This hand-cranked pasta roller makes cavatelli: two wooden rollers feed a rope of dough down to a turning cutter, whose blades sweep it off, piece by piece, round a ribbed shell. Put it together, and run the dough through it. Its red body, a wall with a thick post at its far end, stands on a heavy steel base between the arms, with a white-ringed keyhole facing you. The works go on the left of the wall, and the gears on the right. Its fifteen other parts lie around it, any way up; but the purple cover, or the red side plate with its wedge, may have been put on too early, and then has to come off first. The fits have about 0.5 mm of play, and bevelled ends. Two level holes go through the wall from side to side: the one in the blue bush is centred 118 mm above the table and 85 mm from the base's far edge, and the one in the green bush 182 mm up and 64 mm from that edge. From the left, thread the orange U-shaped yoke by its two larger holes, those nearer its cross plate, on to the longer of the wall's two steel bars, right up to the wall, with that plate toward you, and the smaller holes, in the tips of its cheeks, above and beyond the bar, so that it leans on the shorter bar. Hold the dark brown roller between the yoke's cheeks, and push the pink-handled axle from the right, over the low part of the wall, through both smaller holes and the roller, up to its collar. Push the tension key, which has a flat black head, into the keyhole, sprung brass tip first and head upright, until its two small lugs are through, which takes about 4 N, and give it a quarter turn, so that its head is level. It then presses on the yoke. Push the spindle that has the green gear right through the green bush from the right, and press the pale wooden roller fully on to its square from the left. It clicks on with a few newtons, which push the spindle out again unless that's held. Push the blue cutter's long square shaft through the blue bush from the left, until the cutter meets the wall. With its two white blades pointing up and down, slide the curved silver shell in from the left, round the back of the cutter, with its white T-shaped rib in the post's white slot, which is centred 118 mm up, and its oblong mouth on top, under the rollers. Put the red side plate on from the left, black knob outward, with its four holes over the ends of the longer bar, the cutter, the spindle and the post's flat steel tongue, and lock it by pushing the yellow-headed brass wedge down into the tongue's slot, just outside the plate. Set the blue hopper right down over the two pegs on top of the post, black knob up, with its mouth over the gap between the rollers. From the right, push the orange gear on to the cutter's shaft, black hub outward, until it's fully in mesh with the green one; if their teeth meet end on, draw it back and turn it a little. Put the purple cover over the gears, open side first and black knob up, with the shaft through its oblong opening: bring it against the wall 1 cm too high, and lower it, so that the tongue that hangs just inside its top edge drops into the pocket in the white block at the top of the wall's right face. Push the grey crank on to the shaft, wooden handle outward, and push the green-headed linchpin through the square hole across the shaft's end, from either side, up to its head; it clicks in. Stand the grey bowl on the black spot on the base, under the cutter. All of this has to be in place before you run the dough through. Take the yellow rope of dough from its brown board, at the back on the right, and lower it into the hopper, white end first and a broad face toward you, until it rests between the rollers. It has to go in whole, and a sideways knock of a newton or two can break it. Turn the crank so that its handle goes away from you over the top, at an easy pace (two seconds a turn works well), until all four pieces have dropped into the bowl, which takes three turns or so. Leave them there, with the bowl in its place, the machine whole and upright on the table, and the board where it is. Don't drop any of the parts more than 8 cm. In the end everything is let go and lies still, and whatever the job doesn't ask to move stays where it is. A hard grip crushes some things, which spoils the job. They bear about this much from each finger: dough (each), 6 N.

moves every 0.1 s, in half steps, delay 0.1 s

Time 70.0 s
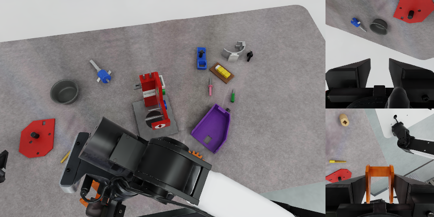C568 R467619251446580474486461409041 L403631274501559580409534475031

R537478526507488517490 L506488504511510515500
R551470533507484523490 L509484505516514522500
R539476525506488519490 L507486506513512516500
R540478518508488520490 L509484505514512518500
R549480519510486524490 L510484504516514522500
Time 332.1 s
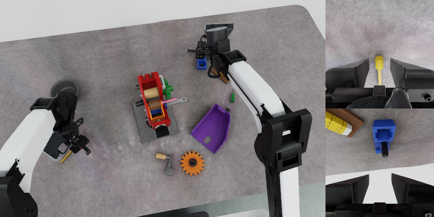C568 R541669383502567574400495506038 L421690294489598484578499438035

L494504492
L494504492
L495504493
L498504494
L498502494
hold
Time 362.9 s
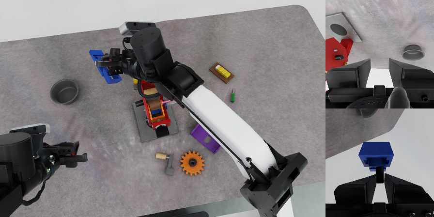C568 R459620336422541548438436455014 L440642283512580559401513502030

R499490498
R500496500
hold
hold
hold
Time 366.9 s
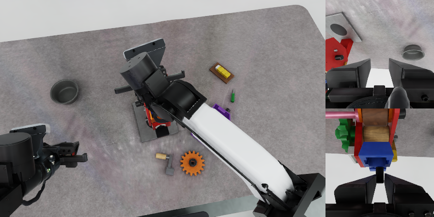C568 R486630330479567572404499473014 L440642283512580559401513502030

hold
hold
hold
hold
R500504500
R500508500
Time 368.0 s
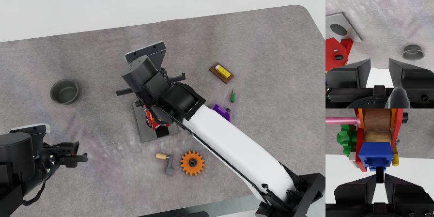C568 R487633330480567572404500473014 L440642283512580559401513502030

R498508501
hold
hold
hold
hold
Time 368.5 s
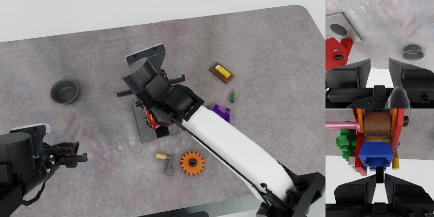C568 R487634330480567571404500473014 L440642283512580559401513502030

R499506503
R499510503
R498512501
R498512501
R498512501
R497516499
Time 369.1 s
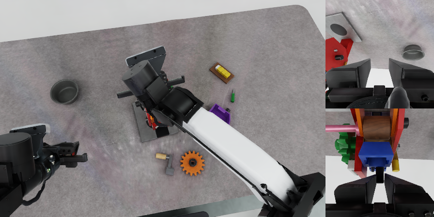C568 R487635330480566572404500474014 L440642283512580559401513502030

R497518499
R497520499
R497520499
R497518499
R497518499495500498490
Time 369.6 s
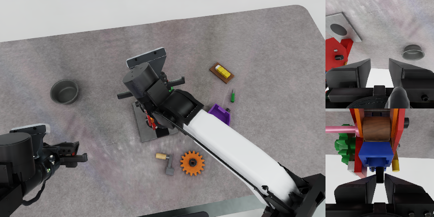C568 R487636330480565573404500474014 L440642283512580559401513502030

R497518499495500498490
R497518499495500498490
R497518499
R497516499
R497516499
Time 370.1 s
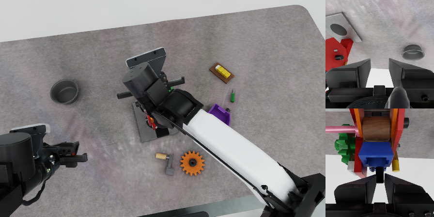C568 R487636330480565573403500474014 L440642283512580559401513502030

R497514499
R497514499
R497514499
R497514499
R499514498
R499514498
R497514499
R497514499
R499514498
R497508499
R498500501
R498502501497498499514
R497504499498498501509
R497502499500498500505
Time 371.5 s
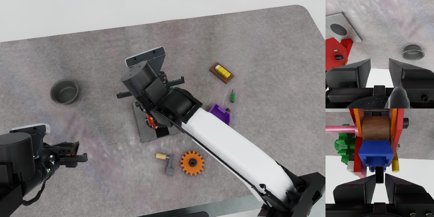C568 R486637330481567572403500474019 L440642283512580559401513502030

R499492498
R502490499
R502490499
R502488495
R504488494
R505482487
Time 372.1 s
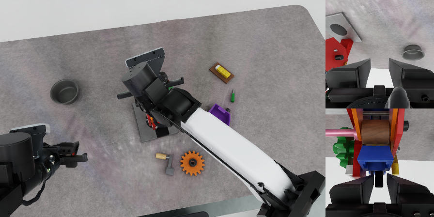C568 R486637330480567572403500474022 L440642283512580559401513502030

R507478480
R508472473
R510468468
R510474472
R509482479
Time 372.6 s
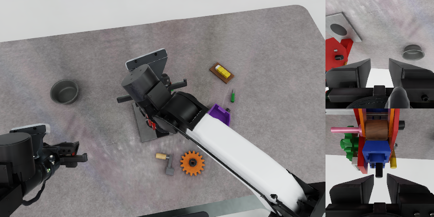C568 R488632325480566572404500473022 L440642283512580559401513502030

R507492491
R505496496
R503496497
R504496498
R503494497
R502496499
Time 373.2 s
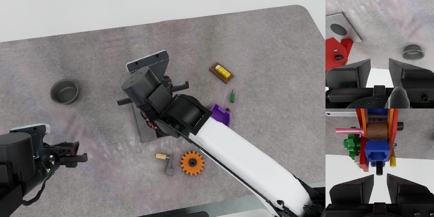C568 R488630323480567572404500473022 L440642283512580559401513502030

hold
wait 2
R507500486
R513500473499500503500
R518502454498500505500
R523506441499500507500
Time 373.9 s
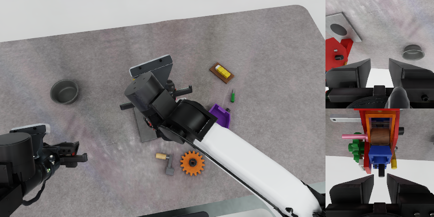C568 R492631318481567571404500474022 L440642283512580559401513502030

R522506443499498507500
R521512446498498505509
R525522444498498505509
R527526439497496503505
R515512463
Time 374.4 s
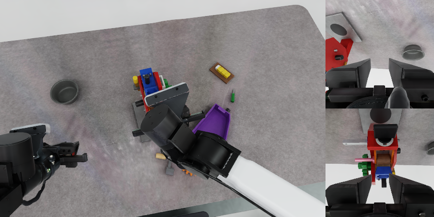C568 R498635304478569569404497472030 L440642283512580559401513502030

R514518466501498502508
R521532457500498500508
R528538447498496501500
R515520468
R516524472501498502507
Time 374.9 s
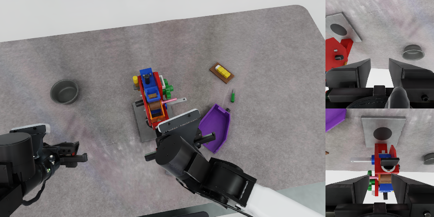C568 R504642292476570567405497469038 L440642283512580559401513502030

R522538465500498500507
R528548458497496499500
R515528474
R515530479
R522544474501498502500
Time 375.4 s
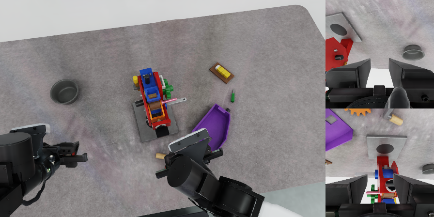C568 R509651285476571566406498467044 L440642283512580559401513502030

R529556466499498498500
R516532480
R515532485
R523544482503500501500
R529558477
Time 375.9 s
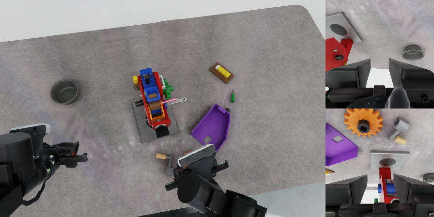C568 R516662278476572565406499466044 L440642283512580559401513502030

R518536486
R514528492
R515528494
R518532492
R512524493
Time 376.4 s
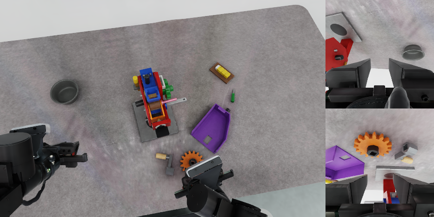C568 R522674274477573565406500466044 L440642283512580559401513502030

R508518494
R507512497503500501500
R506510500
R506510500
R506510498
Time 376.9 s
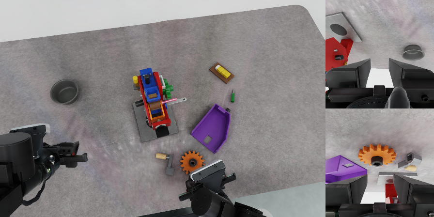C568 R525678273476572565406500466044 L440642283512580559401513502030

R506508498
R506508498
R504504500
R501500502
hold
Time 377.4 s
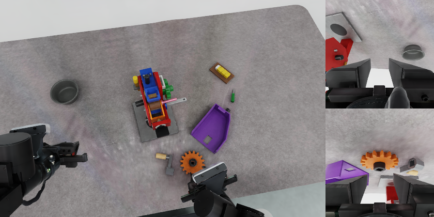C568 R526680272476572565406500466044 L440642283512580559401513502030

hold
hold
R498504505
R497508508
R494518516
R490522522
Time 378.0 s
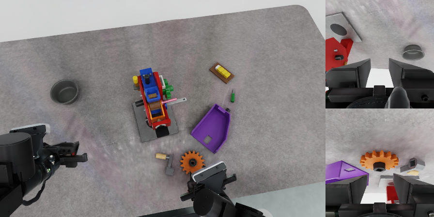C568 R526681273477572566406500467044 L440642283512580559401513502030

R489516515
R488512514
R492514512
R493514509
R492510506
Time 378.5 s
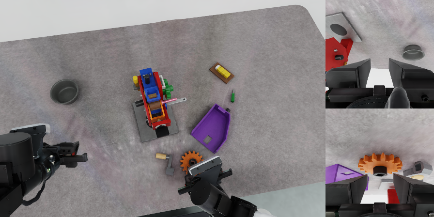C568 R524685277477572566406500467044 L440642283512580559401513502030

R492508508
R492510508
R493508505
R493506505
R495506504
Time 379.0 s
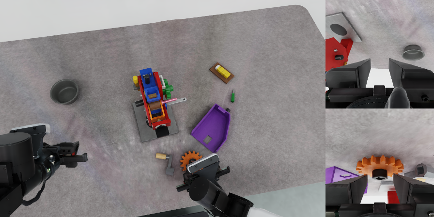C568 R524687279477572566406500467044 L440642283512580559401513502030

R496504502
R496502500
R497502497
R497502497
hold
R497500499500500500460
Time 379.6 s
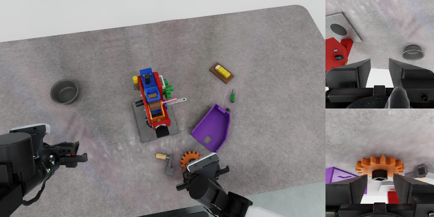C568 R523688280476572566406500466044 L440642283512580559401513502030

R497500499500500500460
R500500500500500500470
R500500500500500500473
R500500500500500500473
R500500500500500500473
R500492500
R498484501
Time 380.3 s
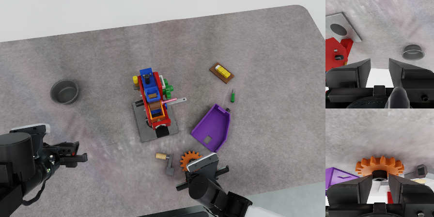C568 R523688280476572565406500466027 L440642283512580559401513502030

R497468499499500503490
R496460495498500505490
R488460488493498514490
R481464480490496522490
R473468472484496530490
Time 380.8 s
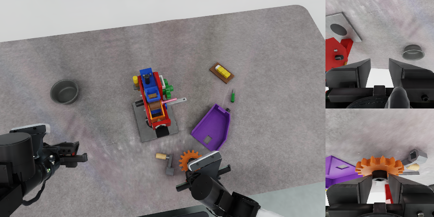C568 R521680278471571564407493465027 L440642283512580559401513502030

R467468468482496536490
R465466467481494538490
R464462465481494538490
R466460464481494538490
R468458464479492539490
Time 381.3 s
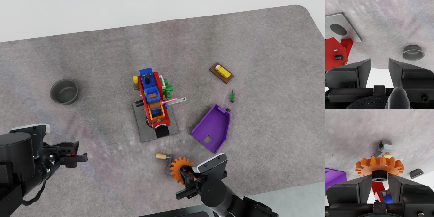C568 R514671271448568552415463464027 L440642283512580559401513502030

R470454465479492539490
R468450465479492539490
R471446467479492537490
R473442466477492538490
R475436465477490538490
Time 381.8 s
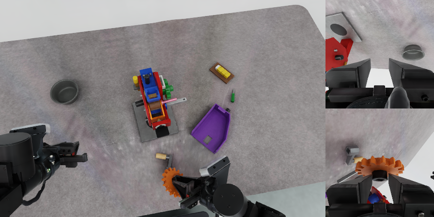C568 R507661262427557538432434468027 L440642283512580559401513502030

R475430465477490538490
R479426465477488538490
R481426465477488538490
R485422465476488536490
R487418464475486534490
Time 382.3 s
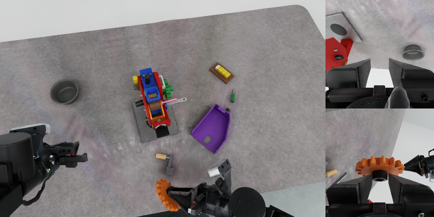C568 R503647254411540522455413479027 L440642283512580559401513502030

R492416464475484534490
R496414465473484535490
R501414467473484533490
R503410466473482533490
R509406468474480530490
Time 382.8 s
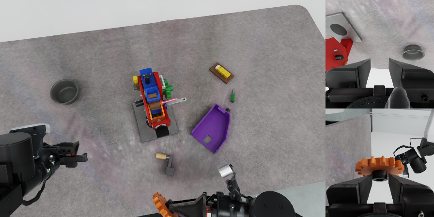C568 R502626246401517504483401498027 L440642283512580559401513502030

R513404469474480530490
R517404469471480529490
R521404472469478526490
R528402478469478524490
R532400483467478520490
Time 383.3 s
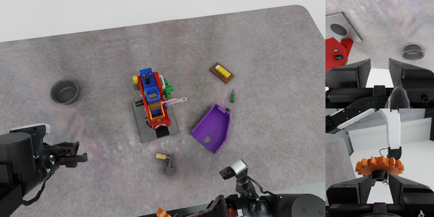C568 R505607241401497490501402518027 L440642283512580559401513502030

R533408491468478516490
R534416499468480511490
R527442502474484506490
R520460500484488502490
R512480497492494501490
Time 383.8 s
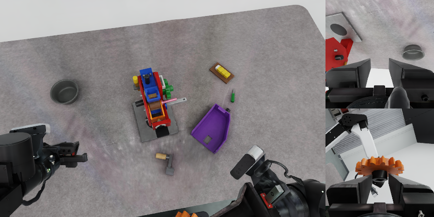C568 R512590242403484479506409541027 L440642283512580559401513502030

R507490495
R502494495
R502496495
R502496495
R501496497
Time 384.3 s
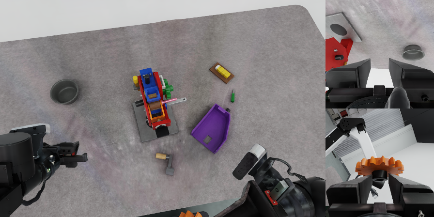C568 R513588241404483478506410544027 L440642283512580559401513502030

hold
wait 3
R499504513497504497490
R498510527496508495490
R497520551492516490490
R498528568488520488490
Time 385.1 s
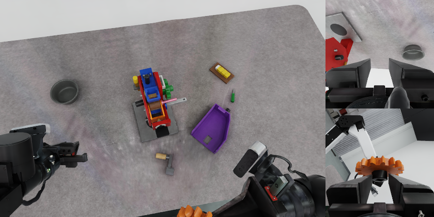C568 R512589244403485482506411545027 L440642283512580559401513502030

R497526562491520489490
R499526561490518487490
R504528568490520487490
R505534574488522486490
R507536573486522486490
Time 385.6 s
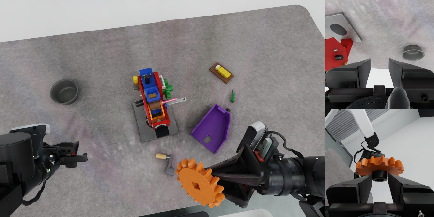C568 R512595262400495500504415553028 L440642283512580559401513502030

R508536572486522486490
R510538572488520486490
R507524547492512490490
R508526544491512489490
R511532554490512487490
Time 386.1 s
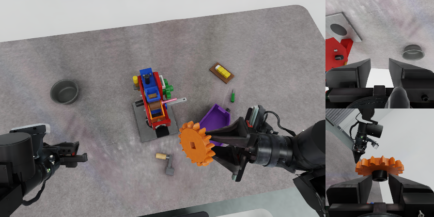C568 R514602276401505513504421561028 L440642283512580559401513502030

R516542565487516484490
R510532546489512489490
R511532543491510489490
R515536552488508488490
R517548562485512485490
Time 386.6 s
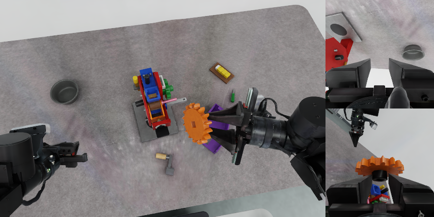C568 R517610290404517523503427568028 L440642283512580559401513502030

R512536540489508489490
R512536538490506487490
R515542548488506486490
R519554557484508483490
R513540536488506488490
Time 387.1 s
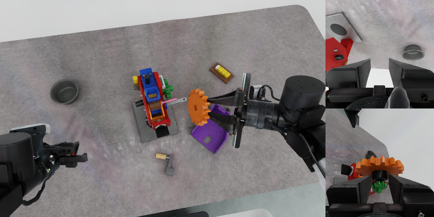C568 R520620302408530527501435576028 L440642283512580559401513502030

R511542532489502489490
R513548542486502486490
R516562550482502484490
R510544530488502488490
R511546526488500488490
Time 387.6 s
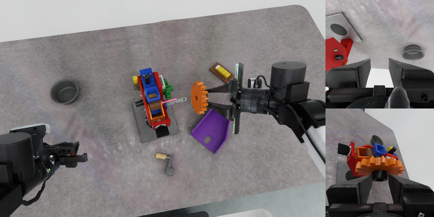C568 R523631312413542526497443582028 L440642283512580559401513502030

R510554535486498486490
R513572542482496484490
R511552526486498488490
R508550520489496489490
R506558526488494488490
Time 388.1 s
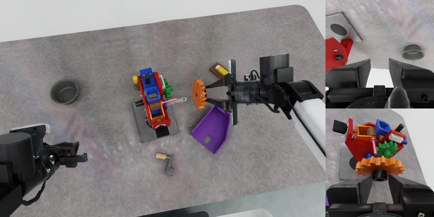C568 R525641319417551520491451587028 L440642283512580559401513502030

R508576529482492484490
R509558516486494488490
R505552511487494490490
R500550511488492492490
R502556510487494490490
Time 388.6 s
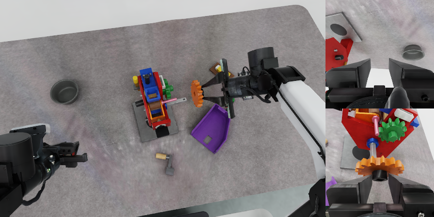C568 R526654326421560511482459590028 L440642283512580559401513502030

R502548504488494492490
R501532502491494495490
R495528498492496497490
R491526495492496497490
R489524494492496497490
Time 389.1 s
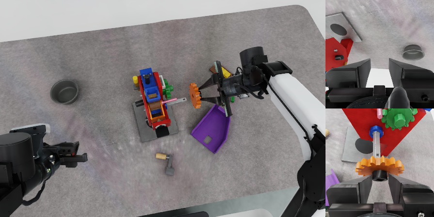C568 R525660328423564506478464591028 L440642283512580559401513502030

R491522495494498496490
R493522494494498496490
R491516493493500499490
R488512492493500499490
R493510494
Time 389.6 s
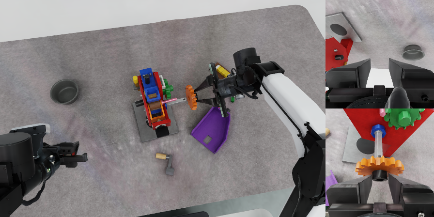C568 R522663327424565504475465590028 L440642283512580559401513502030

R498510494
R503510497
R503510497
R501510497
R501510497
R503506497
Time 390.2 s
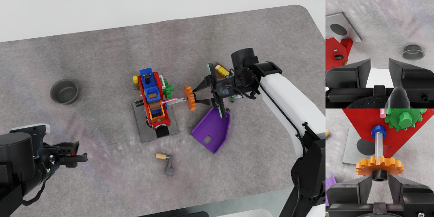C568 R522663327424565503475466591028 L440642283512580559401513502030

R503504497
hold
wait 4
R495500498
R490498498
R488498498
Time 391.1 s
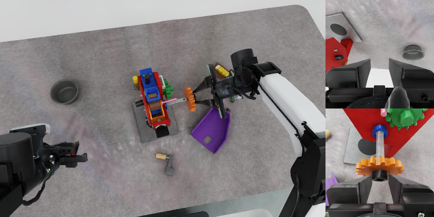C568 R522664327425566502475468592028 L440642283512580559401513502030

R486498497
R487498499
R486498497
R485498495
R484498494
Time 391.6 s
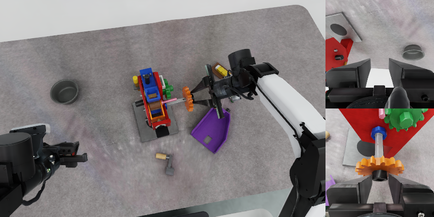C568 R520664327425566503476468592028 L440642283512580559401513502030

R484498494
R484498494
R484498494
R484498494
R484498494
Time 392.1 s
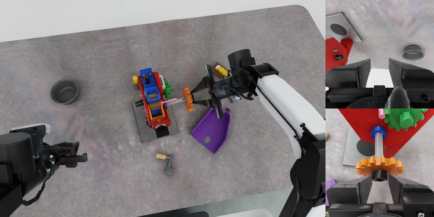C568 R520664327425567504476468592028 L440642283512580559401513502030

R485498495
R485498495
R485498495
R485498495
R485498495
R484496494
R484496494502496504490
R485498495502496504490
R499498498502496504490
R513498501502496504490
R511496500
